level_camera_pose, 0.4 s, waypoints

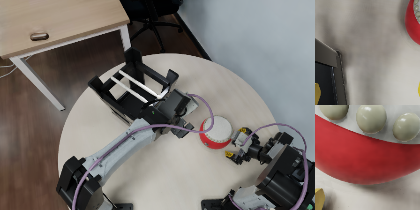R 308 855 299, -52 63 57, 55 -26 80, 94. L 59 699 352, 30 82 49, 64 21 -74, 94. Camera 889, -2 87 50, 100 2 0
R577714325448563557555474580094 L515675338530582549564521426094

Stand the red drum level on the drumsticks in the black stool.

L531698335563573527510527404094
